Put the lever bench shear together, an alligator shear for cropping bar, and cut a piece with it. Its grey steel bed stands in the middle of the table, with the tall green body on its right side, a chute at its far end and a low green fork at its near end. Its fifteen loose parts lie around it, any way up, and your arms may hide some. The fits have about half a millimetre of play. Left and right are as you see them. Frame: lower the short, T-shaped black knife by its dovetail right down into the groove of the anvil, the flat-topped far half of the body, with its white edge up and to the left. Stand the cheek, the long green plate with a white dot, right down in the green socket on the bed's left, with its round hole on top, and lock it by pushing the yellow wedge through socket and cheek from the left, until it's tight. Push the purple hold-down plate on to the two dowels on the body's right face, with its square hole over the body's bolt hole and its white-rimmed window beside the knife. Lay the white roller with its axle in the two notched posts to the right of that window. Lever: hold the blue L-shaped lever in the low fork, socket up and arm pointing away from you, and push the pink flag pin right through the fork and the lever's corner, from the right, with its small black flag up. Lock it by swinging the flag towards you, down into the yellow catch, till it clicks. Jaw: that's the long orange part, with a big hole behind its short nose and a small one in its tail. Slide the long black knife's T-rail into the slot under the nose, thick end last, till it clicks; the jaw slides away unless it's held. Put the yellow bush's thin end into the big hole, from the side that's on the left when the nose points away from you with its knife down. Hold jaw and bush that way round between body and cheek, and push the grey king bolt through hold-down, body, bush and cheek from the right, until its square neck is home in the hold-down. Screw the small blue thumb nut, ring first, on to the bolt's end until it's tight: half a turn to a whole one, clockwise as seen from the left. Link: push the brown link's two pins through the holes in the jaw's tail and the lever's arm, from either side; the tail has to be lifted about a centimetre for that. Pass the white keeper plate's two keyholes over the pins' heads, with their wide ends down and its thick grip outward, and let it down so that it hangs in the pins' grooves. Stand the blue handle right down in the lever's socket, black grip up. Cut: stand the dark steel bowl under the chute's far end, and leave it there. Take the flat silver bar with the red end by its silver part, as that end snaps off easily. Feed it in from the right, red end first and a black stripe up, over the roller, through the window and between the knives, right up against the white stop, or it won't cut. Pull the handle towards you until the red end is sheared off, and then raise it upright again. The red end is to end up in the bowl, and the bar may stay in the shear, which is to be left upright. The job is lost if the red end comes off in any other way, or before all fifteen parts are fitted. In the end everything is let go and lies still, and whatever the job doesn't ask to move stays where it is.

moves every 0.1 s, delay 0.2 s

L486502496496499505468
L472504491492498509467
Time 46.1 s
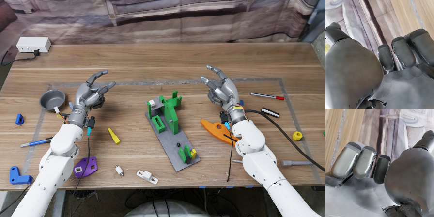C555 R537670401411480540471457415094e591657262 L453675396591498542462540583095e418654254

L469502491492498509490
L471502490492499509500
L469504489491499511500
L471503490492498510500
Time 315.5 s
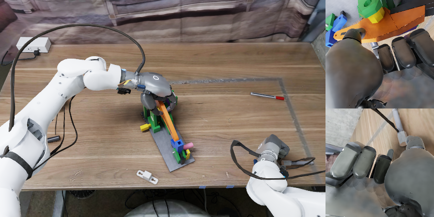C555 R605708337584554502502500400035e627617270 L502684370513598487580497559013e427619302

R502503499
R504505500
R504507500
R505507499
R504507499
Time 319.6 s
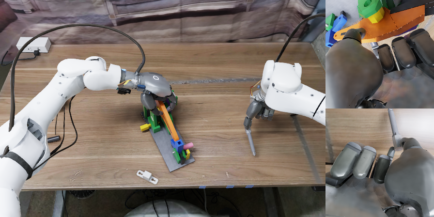C555 R575693364482583447442447438016e617607294 L502684370513598487580497559013e427619302

R494497510499507506490
R490497510499508508490
R490497511499508508490
R496498507500505505490
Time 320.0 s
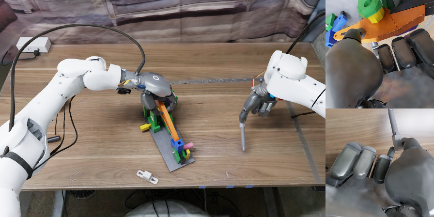C555 R571691368465578448442438447016e614609295 L502684370513598487580497559013e427619302

R496498506500504504490
R495498505499505504490e498497503
R495498507499505505490e498497504
R496497508500505504490
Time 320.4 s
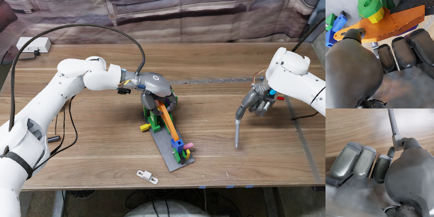C555 R568691370455574450443433453016e613610296 L502684370513598487580497559013e427619302

R496497508500505504490
R495498506499504504490
R498499503500502503490
hold
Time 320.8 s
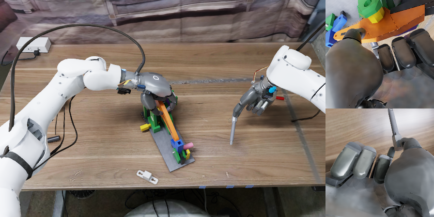C555 R566690372448571452444429457016e612610297 L502684370513598487580497559013e427619302

hold
hold
hold
hold
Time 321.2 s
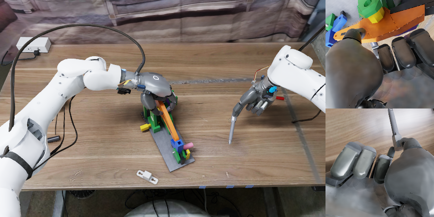C555 R566690373446569452445428458016e612610297 L502684370513598487580497559013e427619302

hold
R499500501500501501490e499498502
R496501503499503503490e498495504
R495500506498505504490e498491506
R494498508499506505490e498488507
R495497509500506505490e499488506
R499498507500505503490e499492504
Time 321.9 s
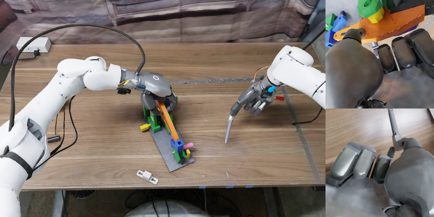C555 R563690374440565454447424462016e611608298 L502684370513598487580497559013e427619302

R502499504e499496502
hold
hold
hold
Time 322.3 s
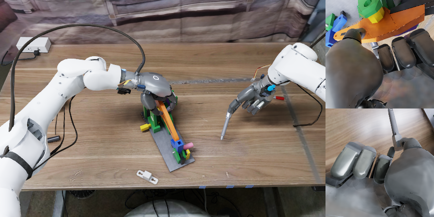C555 R562690376435563457448422465016e611606300 L502684370513598487580497559013e427619302

hold
R494499507498506506490
R487499513497511511490
R485500516497513513490
R485500515497514513490
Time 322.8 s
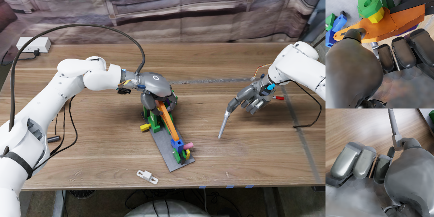C555 R560689378430558459450419469016e610606300 L502684370513598487580497559013e427619302

R485500515497514513490
R485500514497514514490
R485501514497514514490
R486502514497514513490
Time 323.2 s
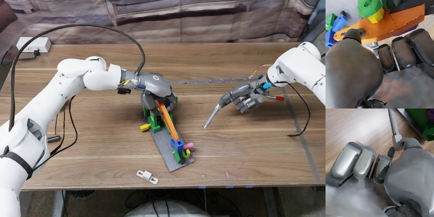C555 R553688384414542472462409482016e606611302 L502684370513598487580497559013e427619302

R485502514497514514490
R484502514496514514490
R485503514496514514490e492511500
R485502513497513513490e494510499
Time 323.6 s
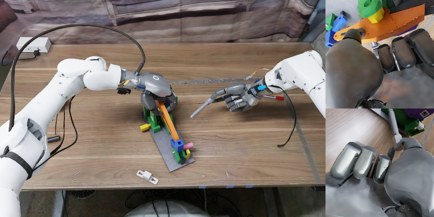C555 R546688389403523488478403492016e603616301 L502684370513598487580497559013e427619302

R494504508498508507490
R492504502499504504490
R489501501499504504490
R487501499499503504490
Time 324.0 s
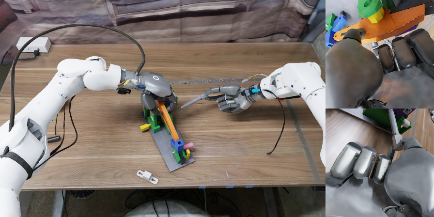C555 R541689393400509502491400499016e600620301 L502684370513598487580497559013e427619302

R489501499499502503490
R491501500500502503490
R490500499500502503490
R491501499499502503490
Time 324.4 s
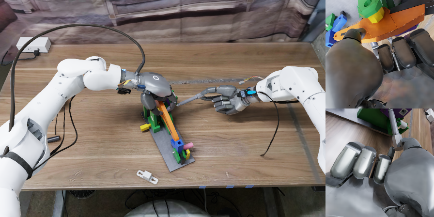C555 R537689394400505506495400500016e600623300 L502684370513598487580497559013e427619302

R490501499499502503490
R494501499
R498501499
hold
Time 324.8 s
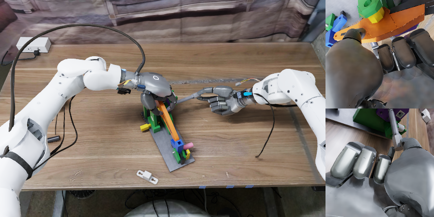C555 R534689394400502509499400501016e600625299 L502684370513598487580497559013e427619302

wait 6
R499499499500502498490
R498499498499503495490
R497498496499503495490
R498497497499504495490
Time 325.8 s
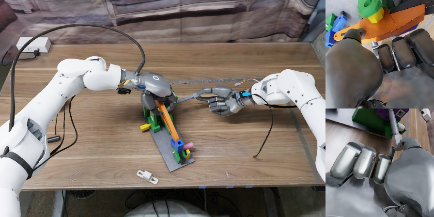C555 R534690394401504511496400501016e600626297 L502684370513598487580497559013e427619302

R499498498500502497490
R499499498
hold
hold
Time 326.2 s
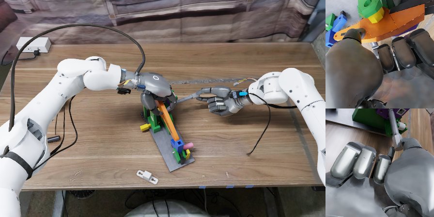C555 R533689393402509515491400502016e601628295 L502684370513598487580497559013e427619302

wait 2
R499501499
R497501499499501500490
R496501498
R495500497
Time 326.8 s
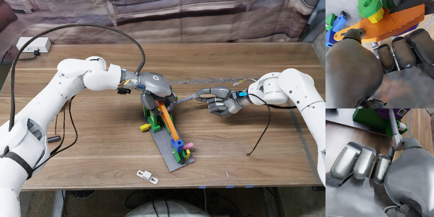C555 R533689393402510515491400502016e601629295 L502684370513598487580497559013e427619302

R494500497
R492500496e504497499
R493500496e505496499
R500500500500500500490
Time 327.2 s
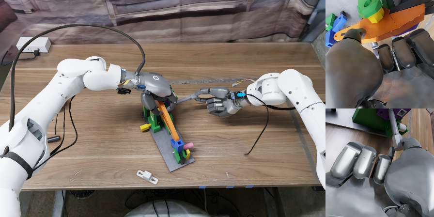C555 R532689392402510516491400503016e601630294 L502684370513598487580497559013e427619302

hold
hold
hold
hold
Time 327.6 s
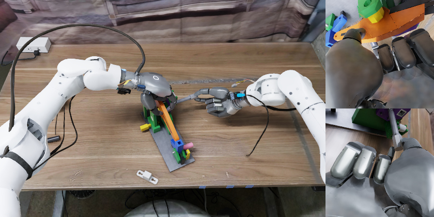C555 R532689392402509517491400503016e602629294 L502684370513598487580497559013e427619302

R502500501
R505500502
R505500501
R504500499
hold
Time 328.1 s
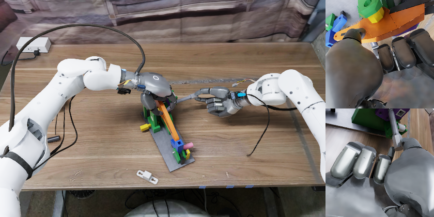C555 R532689393402509517492400503016e602628294 L502684370513598487580497559013e427619302

hold
hold
hold
hold
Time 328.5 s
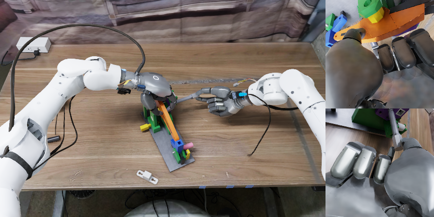C555 R533689392402509517491400503016e603628294 L502684370513598487580497559013e427619302

hold
hold
R499501500
R498502500
R498501500
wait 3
R499500500500499500490
R498499500
hold
hold
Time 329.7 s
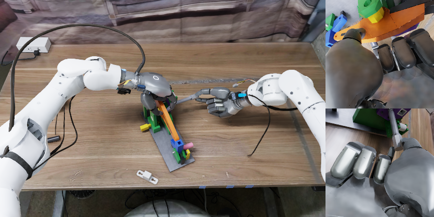C555 R533689392402509516491400503016e603628294 L502684370513598487580497559013e427619302

hold
hold
hold
hold
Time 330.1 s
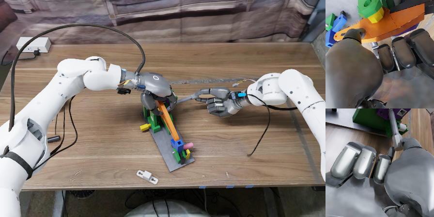C555 R532689392402509516491400503016e603628294 L502684370513598487580497559013e427619302

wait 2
R499501499
R498502499
R495501498
R493501497
R494500497
R491500496
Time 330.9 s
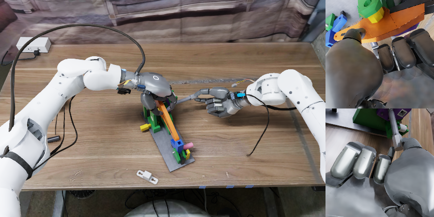C555 R532689392402510516490401503016e602628294 L502684370513598487580497559013e427619302

R500500500500500500490
hold
hold
hold
